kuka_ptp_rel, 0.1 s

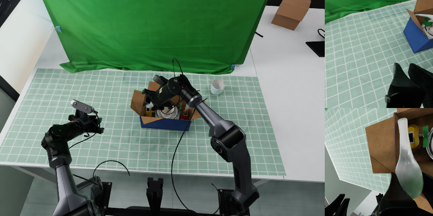R joints 40 122 -118 22 68 45, 354 93 176, 7 52 -85, -16 -84 -52, 38. L joints 31 54 -42 -43 57 67, 253 302 204, 67 -24 -70, -35 -94 -1, 20. Camera -121 29 938, 52 1 -85, 6 -100 3

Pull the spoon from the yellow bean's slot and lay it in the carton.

R: PTP_REL {A1 -0.10, A2 0.25, A3 0.91, A4 0.27, A5 -0.97, A6 -0.54}
R: GRIP(31.9)
L: GRIP(19.8)
